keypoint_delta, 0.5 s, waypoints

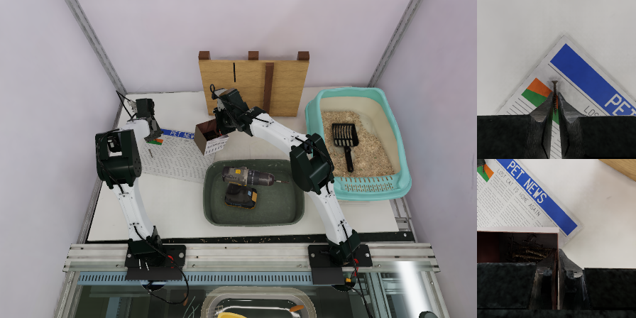R -104 829 633, -56 65 52, 80 25 55, 3. L -395 927 674, -31 77 55, 86 -1 50, 5. Camera 949, -3 86 51, 100 3 0

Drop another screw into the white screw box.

R500500500503501503496498498 L524420453575483525578480552
